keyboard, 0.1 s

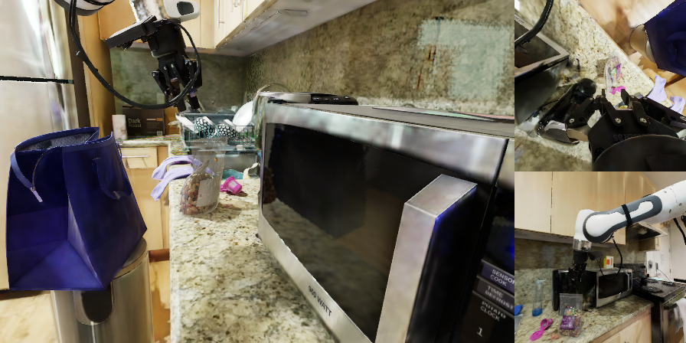R -160 36 666, 28 95 12, -82 17 55, 41. Camera 307, 1 27 96, 100 -4 0

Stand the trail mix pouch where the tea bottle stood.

esc
